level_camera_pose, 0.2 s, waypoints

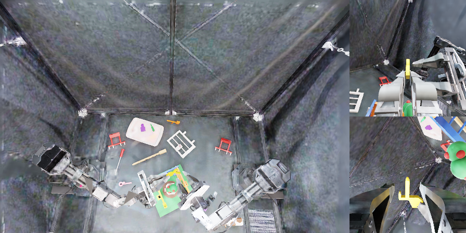R 54 905 153, -42 36 83, -61 57 -55, 38. L -8 893 153, 89 1 45, 42 -38 -82, 6. Camera 1249, 3 90 44, 100 -3 0
R514726288458536583439557445038 L498723288589501545542462418006

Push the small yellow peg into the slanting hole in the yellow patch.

R514725285457536583440557444038 L498723288589501545542462418000
